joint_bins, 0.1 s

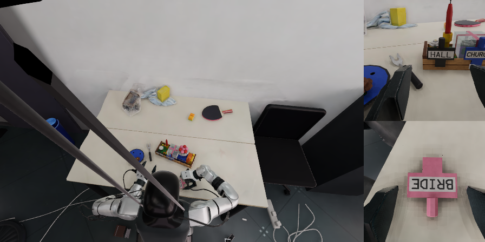R joints -45 -62 51 -8 24 7 63, 199 -66 23, -22 66 -72, 95 32 -1, 69. L joints -12 61 -59 -11 -34 -41 39, 271 137 70, 96 -29 0, -29 -96 1, 62. Camera -119 -57 1012, 62 3 -79, 8 -100 3

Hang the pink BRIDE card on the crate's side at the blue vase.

133 135 126 148 134 108 137 217 128 128 128 128 128 128 128 189
